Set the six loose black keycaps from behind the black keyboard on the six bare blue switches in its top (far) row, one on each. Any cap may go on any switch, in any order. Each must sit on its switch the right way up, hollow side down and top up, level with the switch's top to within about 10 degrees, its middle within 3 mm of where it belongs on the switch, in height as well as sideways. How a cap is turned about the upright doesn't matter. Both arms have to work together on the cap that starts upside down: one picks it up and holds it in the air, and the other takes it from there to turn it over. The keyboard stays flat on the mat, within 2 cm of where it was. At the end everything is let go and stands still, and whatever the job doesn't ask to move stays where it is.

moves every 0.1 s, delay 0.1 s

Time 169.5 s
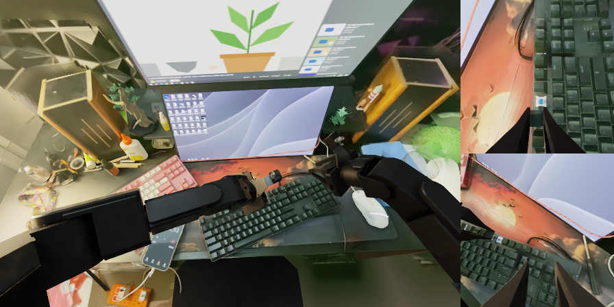C560 R552628310457575549575500566028e615589220 L521655302553580527538507408014e424594268

L505500497
L505500497
L504500497
L502500498
hold
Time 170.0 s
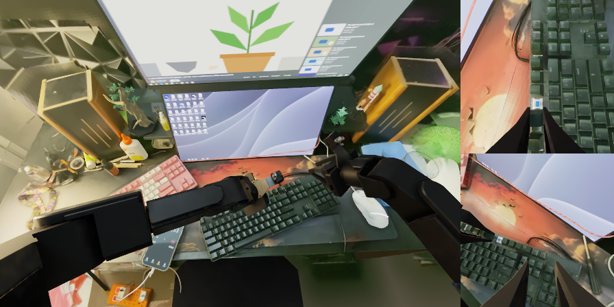C560 R552628310457575549575500566028e615589220 L522655301554580527537506407014e425594267

hold
L502501500
L503503501
L505504503500501501500
L505506503
L503503504
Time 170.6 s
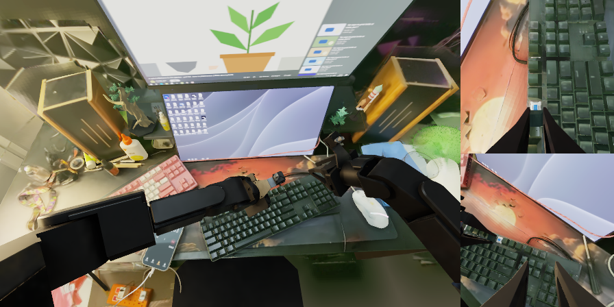C560 R552628310457575549575500566028e615589220 L523656301554580526537506407014e426594268

L502504504
L502505505
L502504504
L502503503
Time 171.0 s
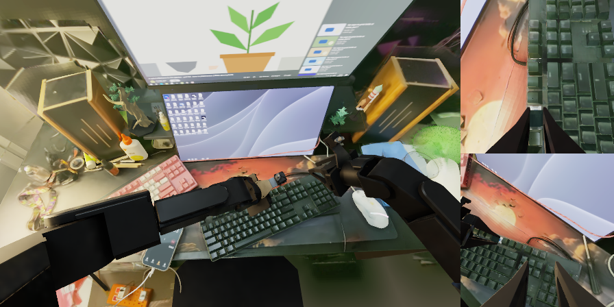C560 R552628310457575549575500566028e615589220 L525658301553581526537505407014e428595268

L501504503
L500504503
L500502502
hold
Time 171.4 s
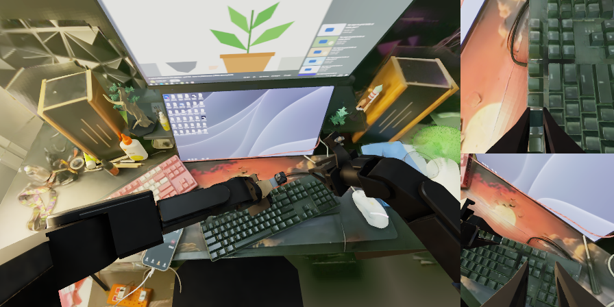C560 R552628310457575549575500566028e615589220 L525659302553580526537505407014e429595268

hold
hold
L500499502
L500498502
L500499502
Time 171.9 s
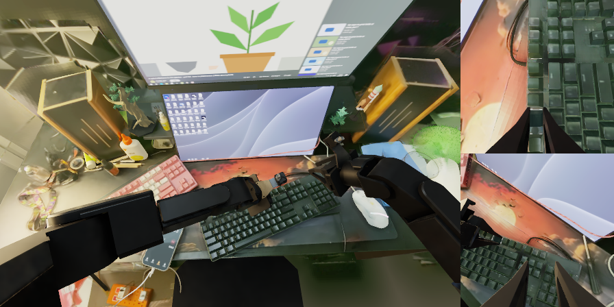C560 R552628310457575549575500566028e615589220 L525659302553581526537506407014e429595268

hold
hold
hold
L501500501
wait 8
L500500499500500500505
L500500500500501500505
hold
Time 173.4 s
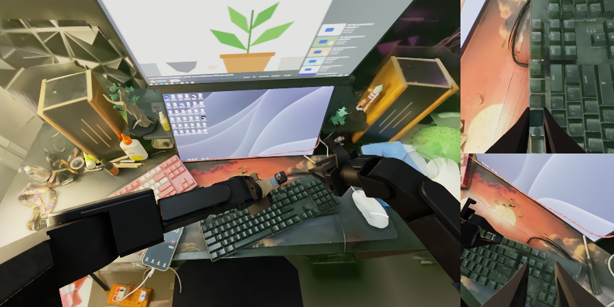C560 R552628310457575549575500566028e615589220 L525659302553581526536506407016e429595269

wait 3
L499499500
L499498500
L499495500
L499494500
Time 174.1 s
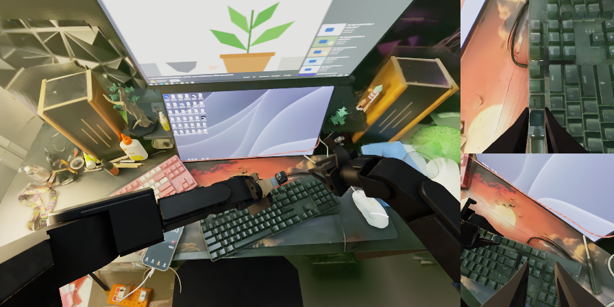C560 R552628310457575549575500566028e615589220 L525659303553581526536506407017e429595269

L499492501
L500488500
L500484499
L499483499
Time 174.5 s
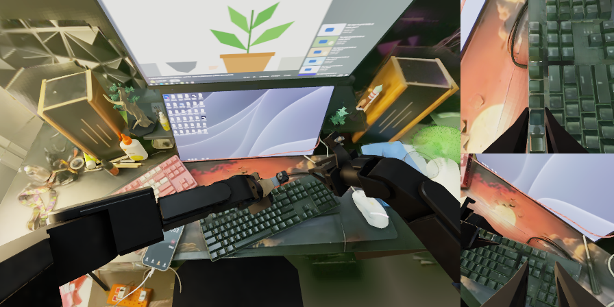C560 R552628310457575549575500566028e615589220 L526657302552581525535506407017e429594269

L485479494499499498500
L472476491499499498500
L465480489499499497525
L470486488498499497525
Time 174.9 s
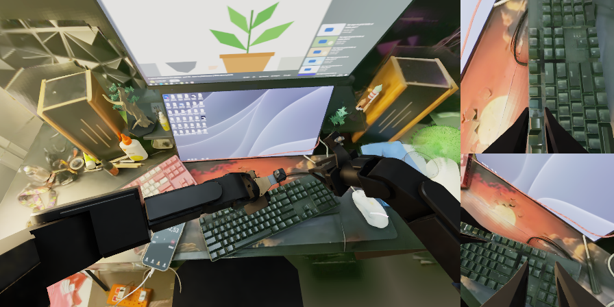C560 R552628310457575549575500566028e615589220 L521650300554581525535505407023e423593268

L477490486498500497513
L482491488498500497500
L484493491
L487495493
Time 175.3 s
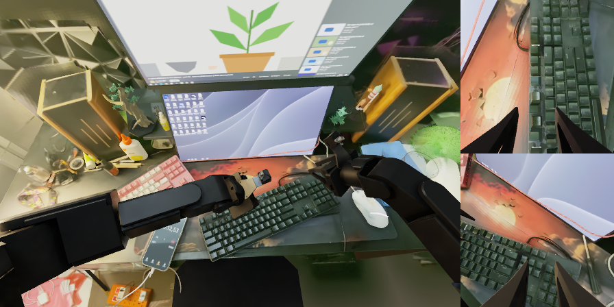C560 R552628310457575549575500566028e615589220 L513647297556580524536503407041e413590265

L489495493
L489495494
L488496494498499499500
L488497494
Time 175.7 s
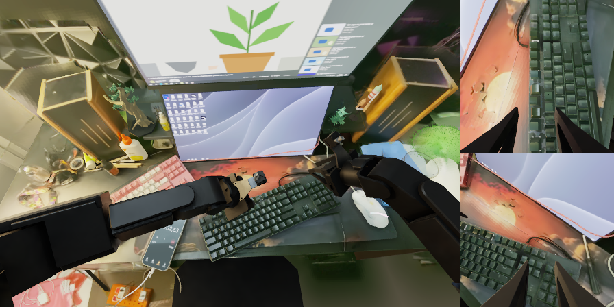C560 R552628310457575549575500566028e615589220 L510646295556580523536502407041e410589264

L488496494
L490496494
L492497495e491501490
L495498496e494502491
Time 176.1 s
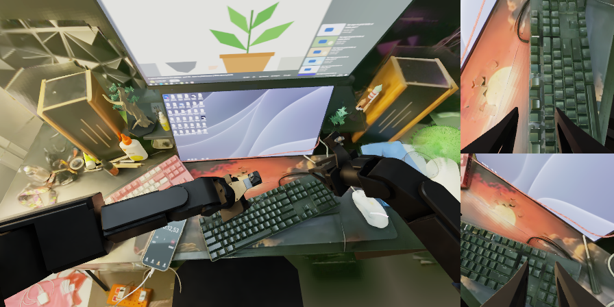C560 R552628310457575549575500566028e615589220 L508645294556580523536501407041e408588262

L496498497
L496498498
L496498498
L496499498
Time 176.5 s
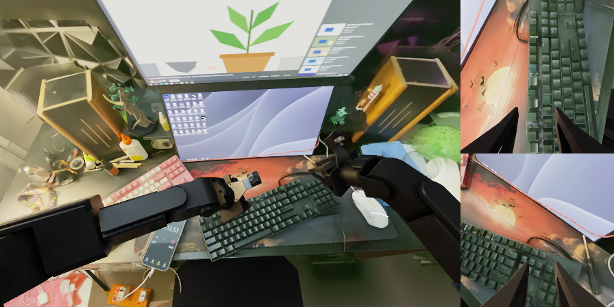C560 R552628310457575549575500566028e615589220 L507645294557579522536500407041e408589261

L497500499
hold
hold
hold
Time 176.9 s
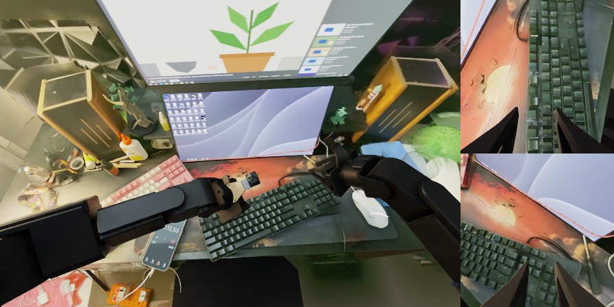C560 R552628310457575549575500566028e615589220 L507645293557579522537500407041e407589260

hold
hold
hold
hold
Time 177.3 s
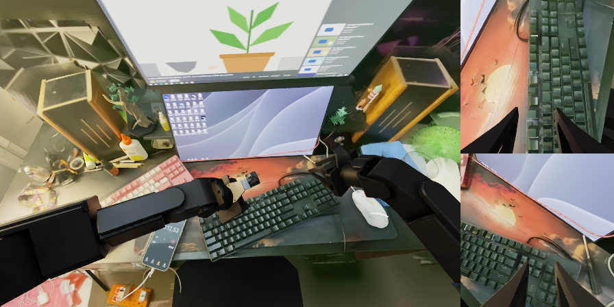C560 R552628310457575549575500566028e615589220 L507645293557579522537500407041e407589260

hold
hold
hold
hold
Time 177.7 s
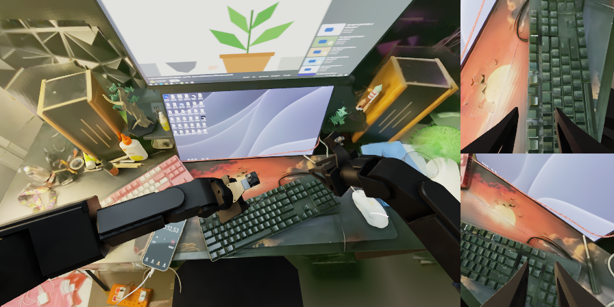C560 R552628310457575549575500566028e615589220 L507645293557579522537500407041e407589260

hold
hold
hold
hold
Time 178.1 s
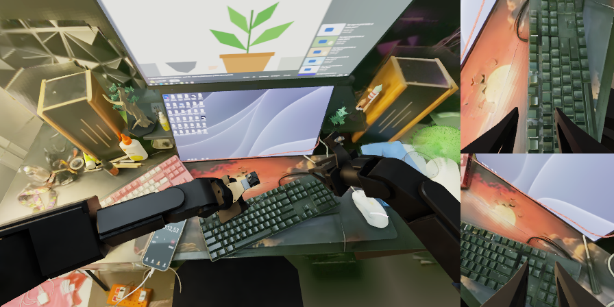C560 R552628310457575549575500566028e615589220 L507645293557579522537500407041e407589260

done
